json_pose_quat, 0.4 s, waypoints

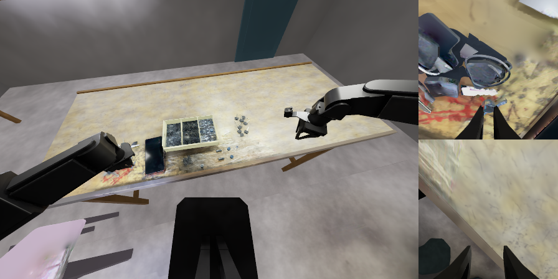R 482 -340 94, 0 0 -100, 91 -41 0, 31. L 379 359 17, -3 0 -100, 62 -78 -2, 9. Base. Camera 220 27 497, 51 0 -86, 0 -100 0
{"right": {"position": [0.482, -0.340, 0.094], "rotation": [0.002, -0.839, -0.544, 0.000], "gripper": 0.031}, "left": {"position": [0.379, 0.359, 0.017], "rotation": [0.004, -0.944, -0.329, 0.013], "gripper": 0.009}, "base": [0.000, 0.000, 0.000]}

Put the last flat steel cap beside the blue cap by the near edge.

{"right": {"rotation": [0.003, -0.839, -0.544, 0.001], "gripper": 0.032}, "left": {"position": [0.381, 0.357, 0.024], "rotation": [0.004, -0.946, -0.324, 0.011], "gripper": 0.003}}
